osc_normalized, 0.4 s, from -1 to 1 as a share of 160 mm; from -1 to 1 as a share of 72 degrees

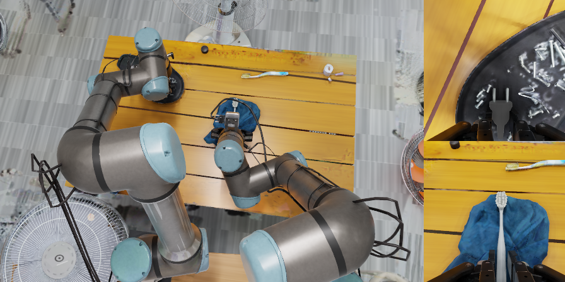R 447 59 39, 51 4 -86, 3 -100 -2, 20. L 591 313 24, 1 1 -100, 93 37 1, 26. Camera 73 -2 1207, 27 10 -96, 13 -99 -7

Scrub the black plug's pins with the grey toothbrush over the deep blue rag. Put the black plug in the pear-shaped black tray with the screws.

[-0.001, 0.001, 0.012, 0.000, 0.000, 0.000, 0.28, -0.001, -0.001, 0.014, 0.000, 0.000, 0.000, -0.03]
